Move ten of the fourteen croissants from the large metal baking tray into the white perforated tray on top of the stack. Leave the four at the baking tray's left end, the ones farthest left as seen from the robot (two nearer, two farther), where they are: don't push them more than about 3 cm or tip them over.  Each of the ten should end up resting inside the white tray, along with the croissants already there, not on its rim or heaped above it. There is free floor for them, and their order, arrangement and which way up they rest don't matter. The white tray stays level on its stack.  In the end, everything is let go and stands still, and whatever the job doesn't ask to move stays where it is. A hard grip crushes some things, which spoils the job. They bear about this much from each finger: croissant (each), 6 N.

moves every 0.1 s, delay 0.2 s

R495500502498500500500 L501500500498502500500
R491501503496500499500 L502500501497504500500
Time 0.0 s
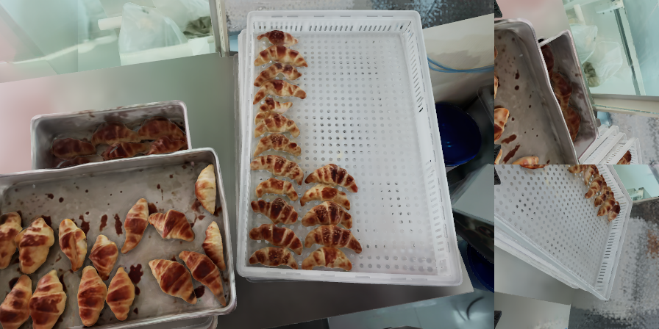C569 R616626288462557573589499547103e612636188 L397627268525558578595500469104e418637170

R481502506491499498500 L504499501493508500500
R473503507487499497500e541469520 L506499500491512500500e466468495
R467503506487493497500e551444508 L507498498487515501500e458455494
R480501503488499497500 L501500497490509502500
R479500503484503498500e554406509 L504500497489510502500
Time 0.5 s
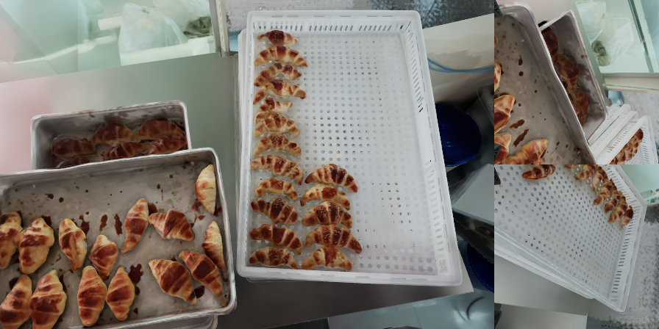C569 R607627291462567564588505547103e622628192 L400627268535565568590496457104e409629169

R465498500476503498500e557381525 L509499492485515502500
R449496498469503498500e554365545 L510498490481518504500e463441506
R439492495464504500500e546365565 L509499488482516505500e470442506
R429491493460505502500e535378586 L508501486482514505500
R426490492458506504500e524400597 L508501486485511505500
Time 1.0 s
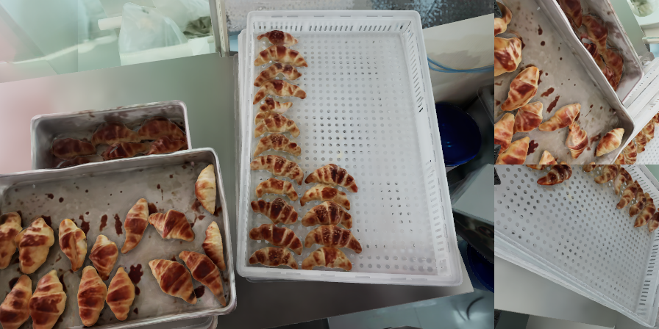C569 R604631292465578553588508546103e636606193 L404625265545579541578487439104e394609171

R425491491457506505500e514425603 L507501488487509505500
R432492491460506506500e506449597 L507500489490508504500e492470506
R440495490463506506500e500470587 L506500491491507503500e494472504
R455498491469505505500e497486569 L502502493493504502500
R470502493477503503500e496496549 L502502495495503501500
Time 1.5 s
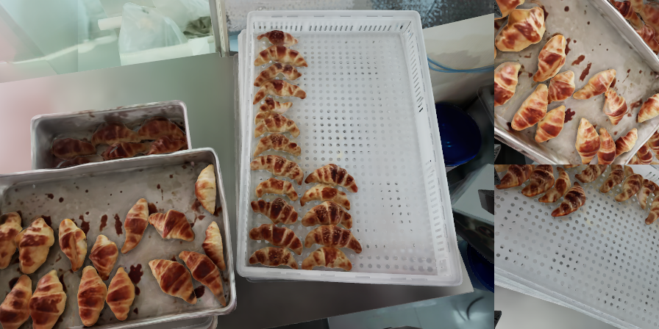C569 R588629290466590529590522537103e643580210 L407625259544589515568478430104e387592175

R486505497487501501500e497500525 L501501497
R497504499496500501500 Le500493498
Le500494498
hold
hold
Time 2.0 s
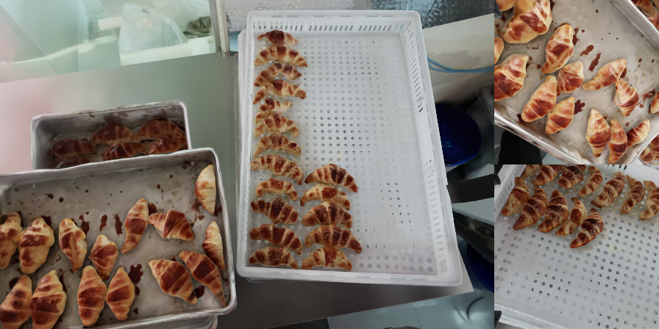C569 R578629288463592508590534528103e643577226 L408625257543590508565475428104e386588176

hold
hold
R490502497500499499460 L501502502500497501460
R481504495500498498460 L502504503501494501460
R460508488500495498460 L506507505501489502460
R445511483501494497474 L507510506501485503471e499499503
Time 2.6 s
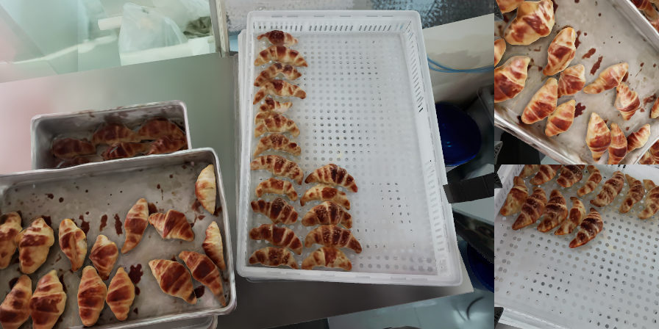C569 R578629289463593508590533527099e643577226 L408626257542590509567475430100e386587176

R434514478501492497489 L510514509501481504487e497484506
R431515476500491496495 L510516511500476506495
R430516475500490496500 L510519511499471507500e498459506
R428515474500490497500 L513523511498465508500e503447499
R429515476501491496500 L518525512497458508500e508439496
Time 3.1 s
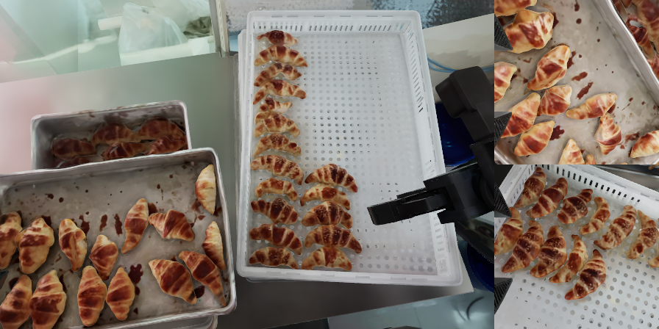C569 R552634283468595507590527535056e640581239 L411631261535591521583480448056e385584177

R429515475501490496500e447503567 L519525513496451509500e510436496
R429515474500490497500e437493564 L517526513494443509500e510438501
R433515478502491495500 L512529511491437510500e506446510
R432515478502491495500 L506533505487435510500e501458519
R431515477502491496500e414486539 L501538496483435509500e495473529
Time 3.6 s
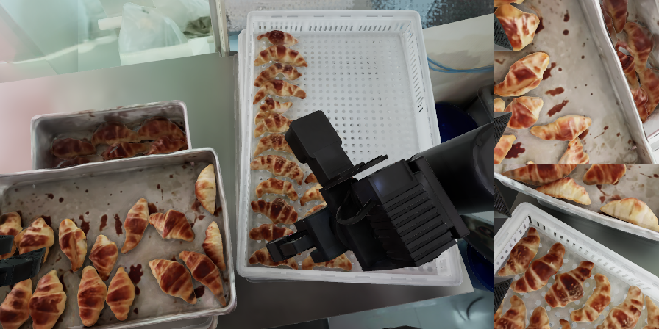C569 R512642272474596504585521549055e613586273 L418638270523590536595487472056e386572176

R433515479502491496500e415478527 L498541486480442507500e490488534
R438515484504492495500 L501541479480452505500e487503538
R448513486503493496500 L507533480484469503500e487512534
R457511486502494497500e444490500 L514521490492485500500
R471508492501496498500e462489498 L510510499497493500500
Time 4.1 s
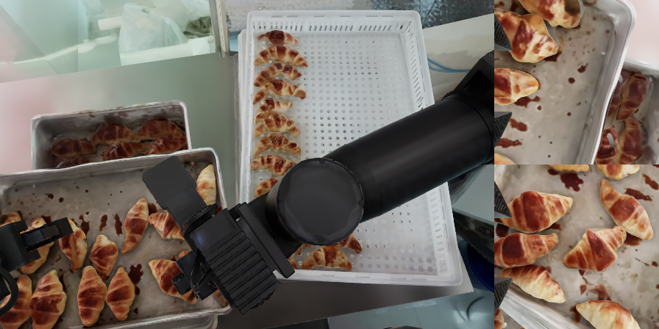C569 R479649262480598505578513561055e574582290 L419649275489595529590497544056e384566185

R482506496502497498500 L508506499498496500500
R492504499 L505503500
R498502499 L503502499
L502501498
L501501499
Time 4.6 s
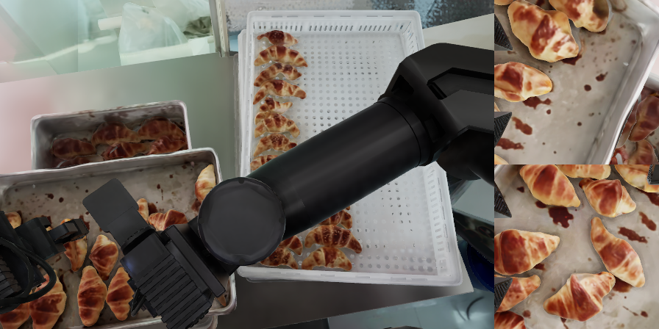C569 R468652259482598505575510565055e558580289 L422653274485596523584500554056e382570192

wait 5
R499506500 L500507500500502500500
R497512501500498500500 L499513501500503500500
R495520500 L498521502500503499500
R495524501499498500500 L498525504
R497523500499498500495 L498524502499501500495
R497519500499500500495 L499520503499500500495
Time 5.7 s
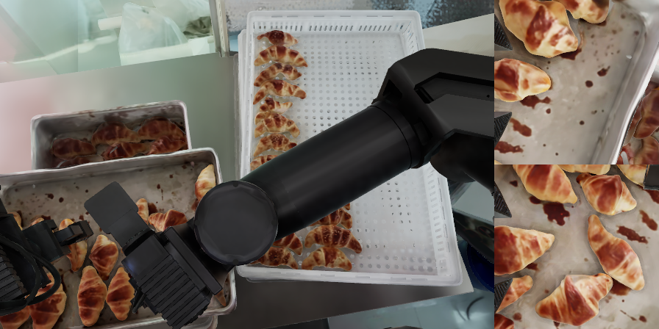C569 R466658260482598506574510567055e557581289 L422658275486596525586500551056e382571193

R498513499499500500495 L499514503499500499495
R499510499499500499495 L499510502500500499495
R500507499499500499495e499510499 L499504501500500500495
R500505499499500500495e500509499 L500502500500500500495
R501503498499501500495 L500500501500500500495
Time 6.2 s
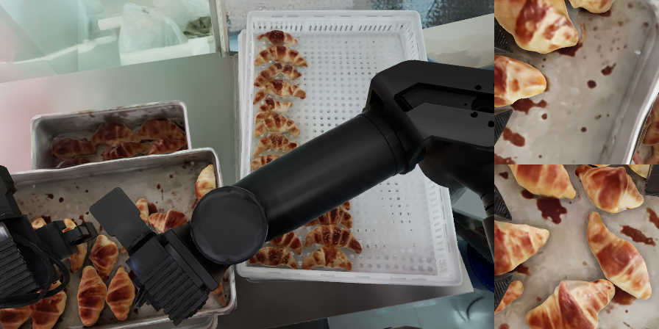C569 R465664261482598505573510568049e556584289 L421666276486596524587500550050e381575196

R501502498499501500495 L499500501500500500495
R501502498500500499495 L499500501500500500495
R501502498500500499495 L500499501500500500495
R501501499499500500495 L500499501500500500495
R501501499499500500508 L500500500500500500495
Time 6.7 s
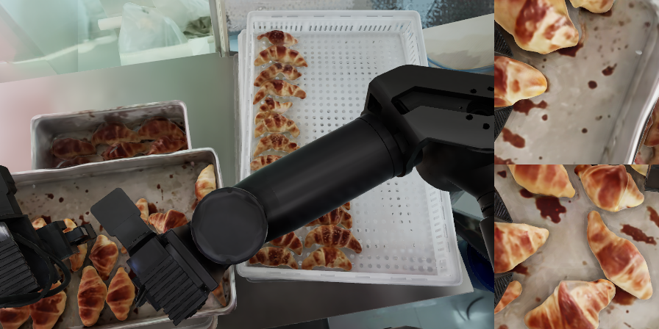C569 R465665261482598505573510567045e556586289 L421666276486596523587500550044e381575197

L500500500501500500495
L500500500501500500495
L500500499500500500495
L500500499500500500495
L500500499500500500495
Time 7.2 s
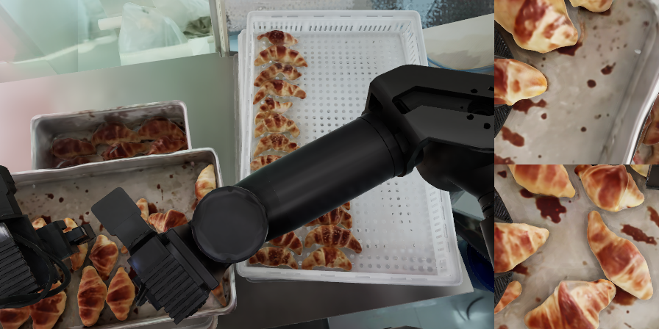C569 R465665261481598505573511567044e556586289 L421666276487596524587500550039e381575197

L500500500500500500495
L500500500500500500508
R501494499 L500493500
R501487499 L500485500
R502472503 L502470504
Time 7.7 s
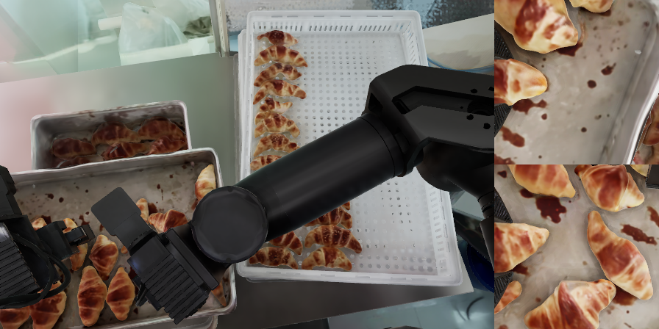C569 R465665260482598504573511567044e556586289 L421666276487596524587500550037e381575196

R502461508 L505460506
R505461514 L511462512
R508467517 L515468514
R505481512 L513482511
R500491506 L506493507
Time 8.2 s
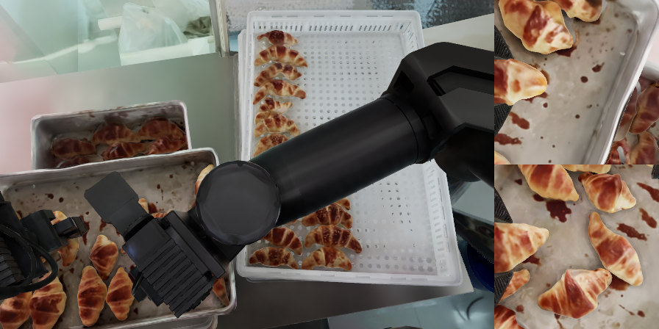C569 R469652262483599503573510567044e559580289 L424652277486596522586501551037e381573196

R499496501 L501499502
R498496502
R498496502
R498496502
R498497501
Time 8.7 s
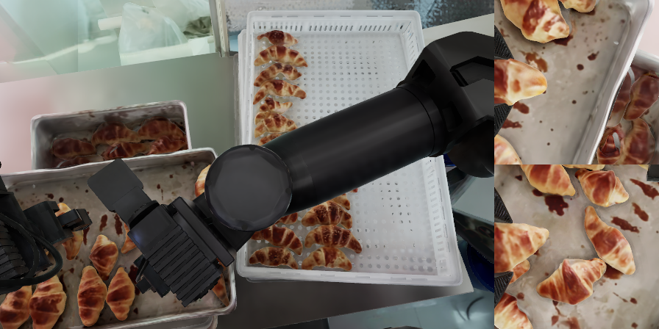C569 R470650264483598504573510567044e562578290 L426649279486596524587500550037e381575198

hold
hold
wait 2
R507500508 L509499505501501499500
R515500516 L517499510502503498500
R530500532499500501500 L536500521505507496500
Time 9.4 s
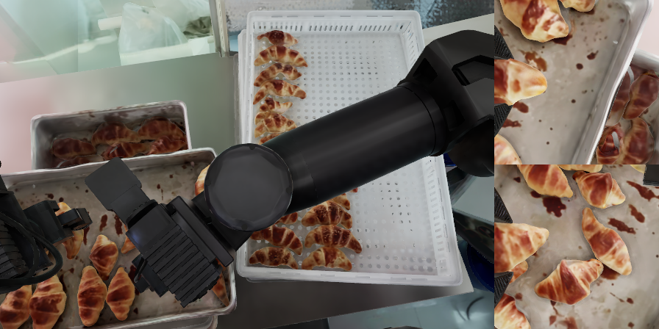C569 R470649265482598504573510567044e564578290 L426649279487596524587500550037e381577200

R542501542 L550500528507509495500
R550501553499500501500e554489495 L563501532507511493500
R553501555498500501500e550488491 L567501534507512493500
R555500559499501500500 L568502536507512492500
R554501558499501501500 L569501536507513492500e521526554
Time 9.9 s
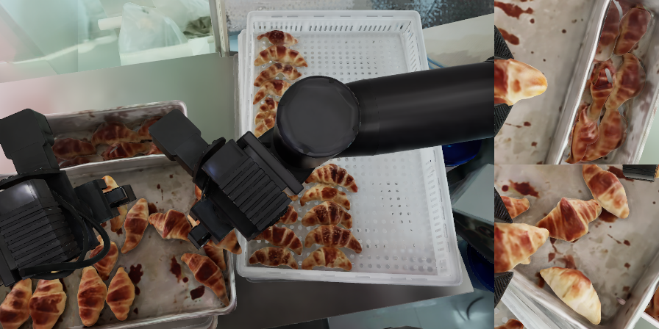C569 R488649282480598501571514569044e581576288 L447648292497594535592489538037e382590216

R554502556 L568501535506513493500e524516553
R553502556499501500500e520495492 L565498538507512494500
R552502555e512494495 L566499538507511495500
R555502557501501498500 L566502535506511495500
R554503555 L568504534505512496500e537498547
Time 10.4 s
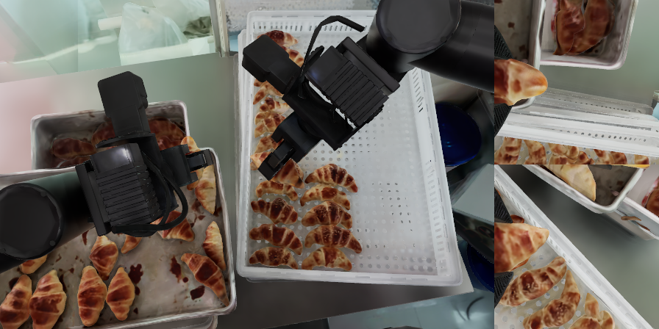C569 R515649310479598500570515570044e597575284 L479649311515588545595475518037e394603242

R550503552501501499500 L565504535504511497500e539491545
R549505551501501498500e496498501 L563502537506510499500
R546505549501501498500e497485500 L564503537505509498500
R554504556503500496500 L566507534504509499500
R563505562504500494500 L565507535504509499500e554489532
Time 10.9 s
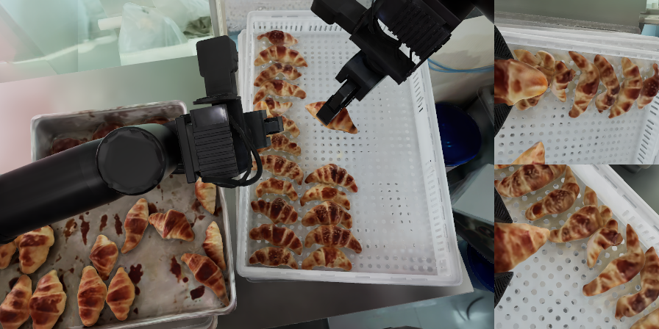C569 R540652336482598502571511570044e597576284 L511651329529583549595468498037e414604262

R565511561504500494500e488486503 L563511532504509499500e553488526
R565516558504500493500e483496506 L557515532505508500500
R556525544503501493500 L547523525504507500500
R539533532502501496500 L539529519502507499500
R526542519 L525535513501505499500
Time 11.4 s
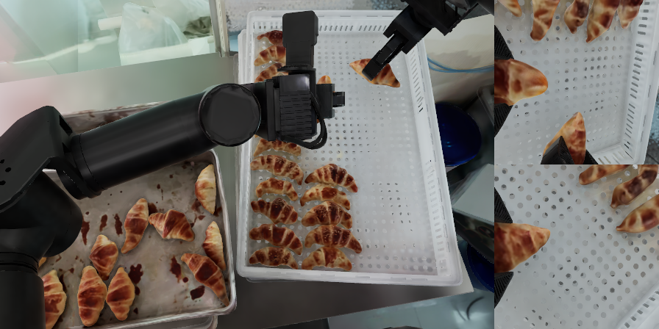C569 R567656364489599509570501571044e592572285 L541657346538578550592466482037e439602275

R518544510 L516538507501503500500
R509535503499500498500 L508532501
R506526500 L505523499500502500500
R502514499499500499514 L502512499500501500517
R502508498499500500514 L500507499499500500517
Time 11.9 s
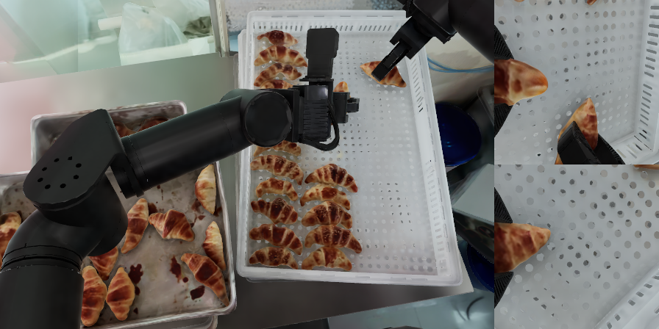C569 R576672372492599511571498571044e585583288 L551671351542576549591466475037e452605276

R502503499500500500511 L500503499500500500513
R503502498 L500502498500501500505
R501502498 L501502498
L500502498
L499502499
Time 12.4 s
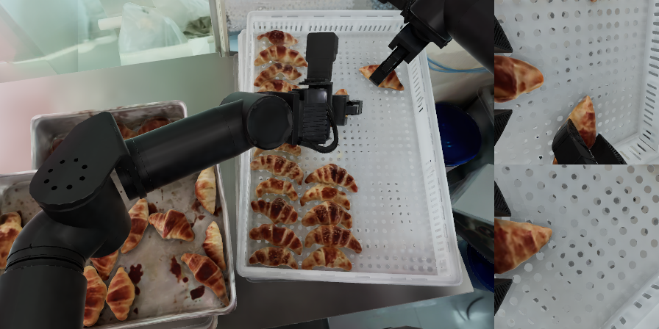C569 R577675372492599511571498571058e584584288 L551673351543576549590466474053e452606276

hold
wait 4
R501491499 L496492496
R501482499 L493484492
R495467493 L483468484500499500500
R489459485 L474457478
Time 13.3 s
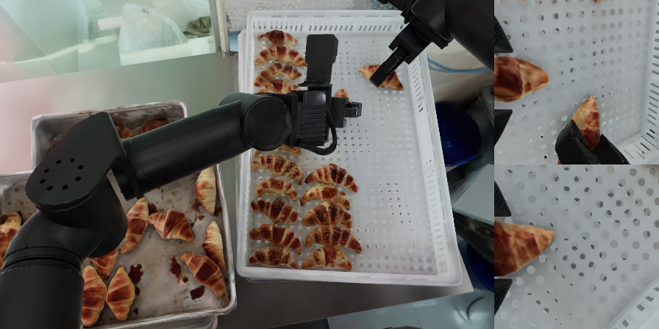C569 R577675371492599510571498571058e584584288 L551673350543576549590466474053e451606276

R475458474500498501495 L467455474499498500500
R465463466501498501495 L462460473
R456473457501497501495 L456469466498497500500
R454479454501497501495 L449477461497496501500
R452486452500497501495 L445486456497496502500
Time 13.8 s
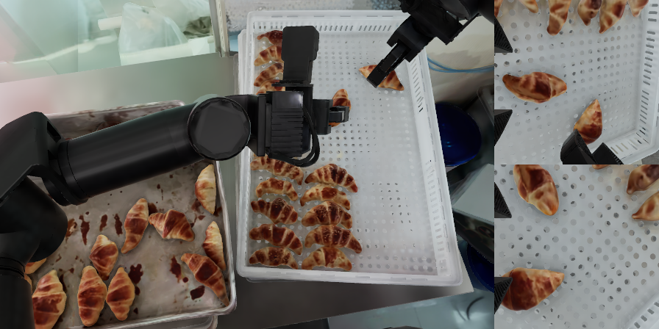C569 R567658359493599510571498571054e596572284 L536654336541578548591467476053e431602272

R452492451500497502495 L444491455496496502500
R452496450500497502500e504497498 L443496454495496502500
R454498449499497501500e502484497 L443498455496495502500
R458498449 L443500455496495503500e453483454
R461499451501497498500 L443500454495495503500e456479449
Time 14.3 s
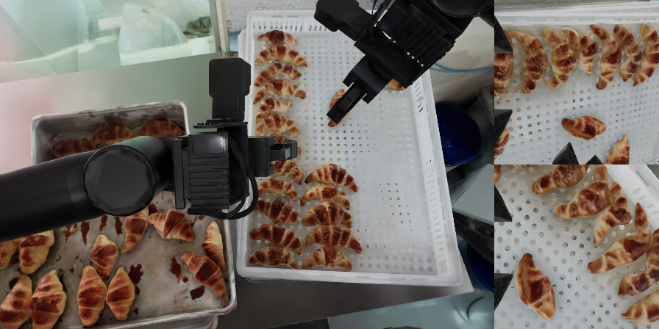C569 R542653334490599510568500573048e600573282 L509649313535582545594469484053e406600257

R460500452501497499500 L442497456496495503500
R458500450500497500500e487482502 L442497456497495502500
R458500450500497500500e482482503 L442498455496495502500
R459499450501496499500 L441499454495494503500
R458500449500496499500 L441498455496494503500
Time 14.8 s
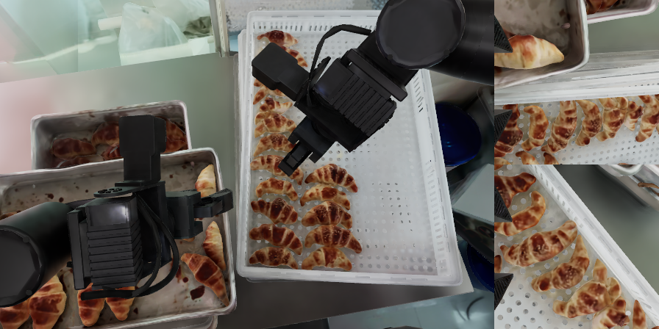C569 R519652309489599510566500575048e596566283 L482648290529587540596471493053e386590229

R457500448500496500500 L441498455497495503500
R456500449500497500500 L440498456496494503500
R455499449500497500500e457489505 L440498457496493503500
R457501451500496500500e455492503 L442500459496493503500e531490418
R462502455501496500500 L443503461496493504500e535498430
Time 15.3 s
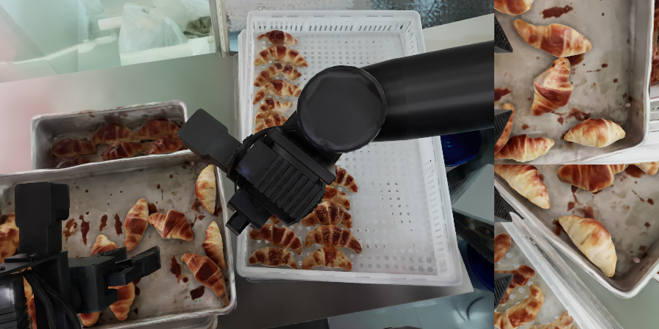C569 R497652284489599509563500578048e582561286 L455648266524591534597475500053e383578187

R468504463 L454505471498494502500
R474506468 L463508476498495502500
R483507479e481520504 L476509484499496501500
R489508486500498500500e489524505 L486509492499497501500
R493506492 L494505497
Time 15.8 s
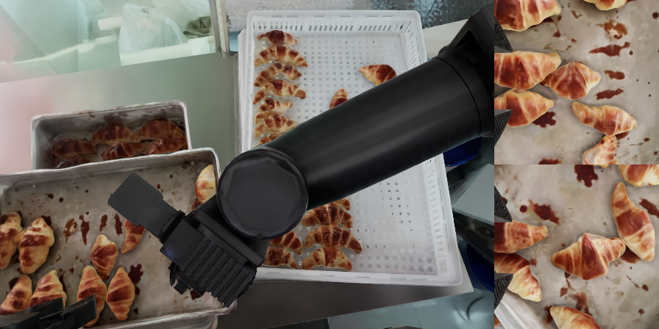C569 R481653266488599510560499580048e564561287 L433652249517594530598480508053e396575159

R497501496 L498502500
hold
hold
L498500501
L498500501
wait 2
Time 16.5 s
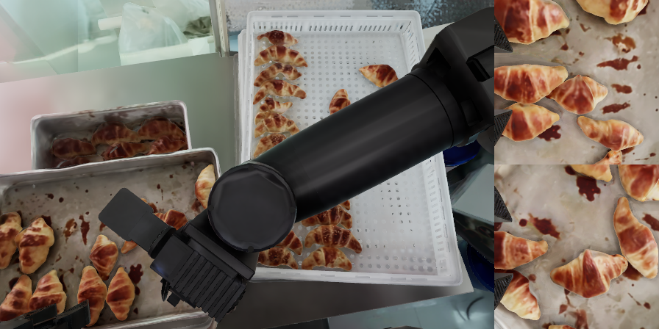C569 R478655264488599509559500581048e561566288 L431654247516594529597480510053e397576156

hold
R500505500 L501505503
R501510500 L501510507
R501518499499501500500e501522504 L504517507500501499500
R501522499e501528504 L505521508
R499520498498501500495 L507519506500501499495
R499516500499501500495 L506516504500501499495
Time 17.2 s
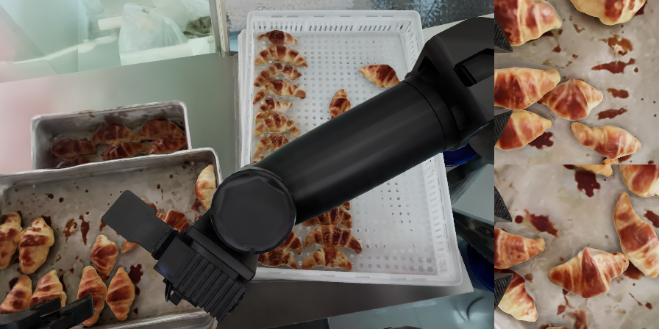C569 R478659264487599510559499580048e561570289 L430659250515594530598481510053e395577159

R500512501500500499495 L505511502500501499495
R501510500500500499495e500515501 L504508502500500499495
R501506500500500499495e502514501 L502504501500500500495
R501504499499500500495 L501502500500500500495
R502503500499500500495 L500500500500500500495
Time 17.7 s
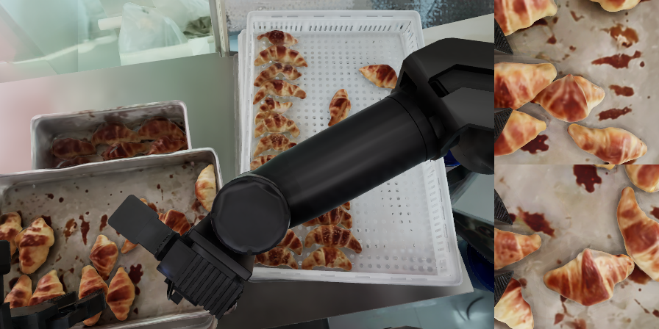C569 R477664264487599510560500580041e561577289 L432665252517594530597480510047e393579163

R502503500500500500495 L500500500500501500495
R501502500500500499495 L500500500500501500495
R501502499500500499495 L500500500500500500495
R501502500500500500495 L500499500500500500495
R501501500500500500495 L500500500500500500495
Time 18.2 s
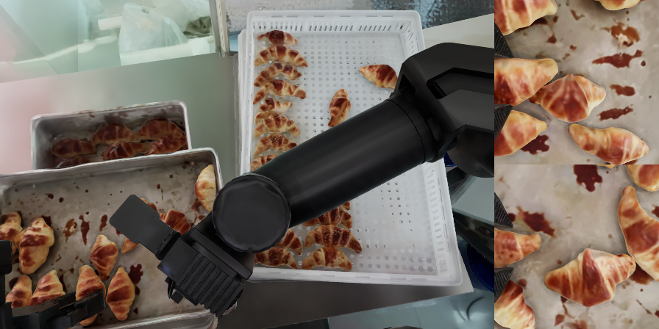C569 R478665264488599509560500580036e561579290 L432665252517594530597480509041e393579163

R501501500500500500495 L500500500500500500495
R501501500500500500508 L500500500500500500495
L500500500500500500508
hold
R501493500 L500493500
